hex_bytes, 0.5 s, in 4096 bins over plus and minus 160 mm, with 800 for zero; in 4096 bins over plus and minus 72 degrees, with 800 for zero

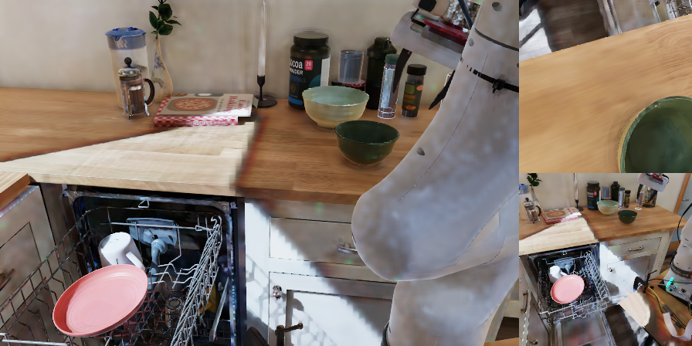R 337 274 901, -28 95 13, -86 -31 41, 82. Camera 459, 0 46 89, 100 0 0

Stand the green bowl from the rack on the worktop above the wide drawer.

done
